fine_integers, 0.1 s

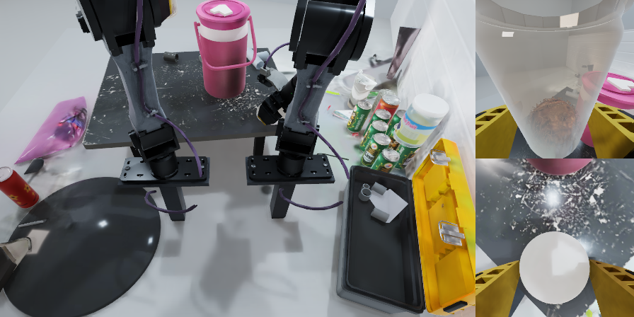R 206 -134 231, 30 39 -87, 74 -67 -4, 87. L 374 179 471, 76 -65 -7, -65 -76 2, 85. Camera -409 2 749, 64 -4 -76, -4 -100 2
20584,-13448,23147,-25860,-11378,-6527,8707,37369,17868,47107,18754,-6801,17451,8522

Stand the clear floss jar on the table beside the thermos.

19539,-13322,21826,-25966,-11179,-6077,7658,36404,17488,43398,18380,-7417,17060,4527
